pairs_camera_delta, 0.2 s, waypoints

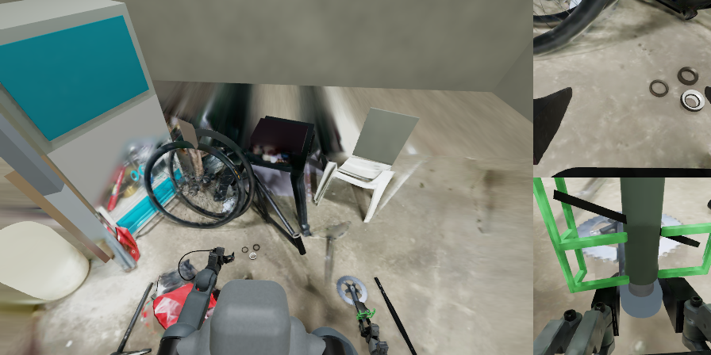R 538 780 1312, 0 -34 94, 100 2 1, 32. L -244 435 1391, 14 -17 98, 98 16 -12, 101. Camera 1555, 3 -68 -73

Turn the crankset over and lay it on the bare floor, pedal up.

R: position x=+1 y=+24 z=+5 rotation rx=-0.8 ry=+0.3 rz=+0.4 grip=-32
